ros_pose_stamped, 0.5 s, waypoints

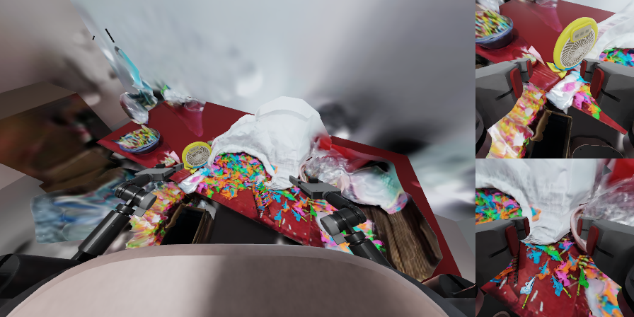R 530 -420 268, 74 -1 -67, 0 -100 1, 106. L 615 428 274, 75 3 -66, 3 -100 -1, 106. Base. Camera 79 -2 1013, 63 -1 -77, 0 -100 2
right_pose: {position: {x: 0.5298, y: -0.4197, z: 0.2679}, orientation: {x: 0.913, y: 0.002, z: 0.407, w: 0.007}}
right_gripper: {position: 0.1060}
left_pose: {position: {x: 0.6147, y: 0.4276, z: 0.2740}, orientation: {x: -0.910, y: -0.010, z: -0.414, w: 0.010}}
left_gripper: {position: 0.1060}
base: {forward: 0.0000, left: 0.0000, turn_left: 0.000}

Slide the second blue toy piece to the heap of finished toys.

right_pose: {position: {x: 0.5297, y: -0.4191, z: 0.2622}, orientation: {x: 0.914, y: 0.004, z: 0.406, w: 0.006}}
left_pose: {position: {x: 0.6144, y: 0.4276, z: 0.2683}, orientation: {x: -0.910, y: -0.010, z: -0.413, w: 0.010}}
base: {forward: -0.0002, left: 0.0001, turn_left: -0.001}
